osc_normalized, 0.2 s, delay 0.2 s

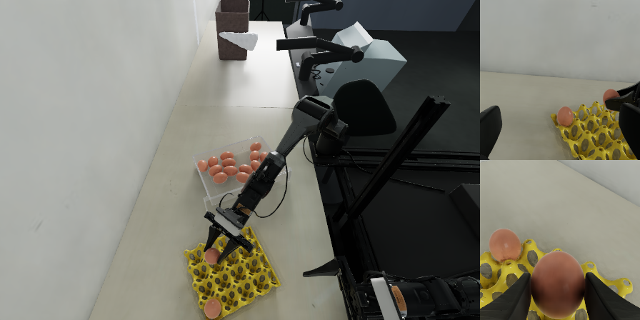R 409 182 108, 51 71 -48, 81 -59 0, 42. L 185 309 224, 99 8 -12, 9 -99 5, 98. Camera 330 399 736, 3 -66 -75, -100 -5 0

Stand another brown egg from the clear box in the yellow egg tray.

[0.010, 0.099, -0.053, 0.085, -0.041, 0.095, 0.29, 0.000, 0.000, 0.000, 0.000, 0.000, 0.000, -1.00]
